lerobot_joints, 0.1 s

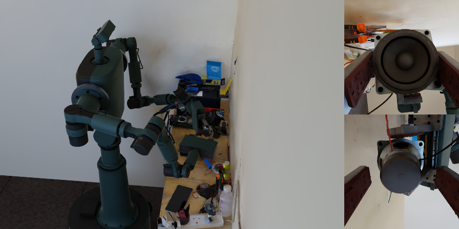R joints 0 69 107 81 80 74 12, 498 -125 221, 24 97 0, -97 24 1, 56. L joints -100 -116 122 -93 -49 42 -29, 502 -93 215, 38 -92 6, -9 3 100, 50. Camera 499 -1559 1298, -9 82 -56, 99 11 0
{"right_j1.pos": -0.3, "right_j2.pos": 68.9, "right_j3.pos": 107.3, "right_j4.pos": 80.7, "right_j5.pos": 80.1, "right_j6.pos": 74.4, "right_j7.pos": 12.0, "right_grip.pos": 65, "left_j1.pos": -99.5, "left_j2.pos": -116.1, "left_j3.pos": 122.1, "left_j4.pos": -92.6, "left_j5.pos": -48.6, "left_j6.pos": 41.5, "left_j7.pos": -28.8, "left_grip.pos": 58}

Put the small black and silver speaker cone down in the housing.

{"right_j1.pos": -0.2, "right_j2.pos": 69.8, "right_j3.pos": 107.8, "right_j4.pos": 80.4, "right_j5.pos": 80.9, "right_j6.pos": 73.4, "right_j7.pos": 12.2, "right_grip.pos": 65, "left_j1.pos": -99.2, "left_j2.pos": -116.1, "left_j3.pos": 122.2, "left_j4.pos": -92.6, "left_j5.pos": -48.5, "left_j6.pos": 41.6, "left_j7.pos": -28.8, "left_grip.pos": 41}
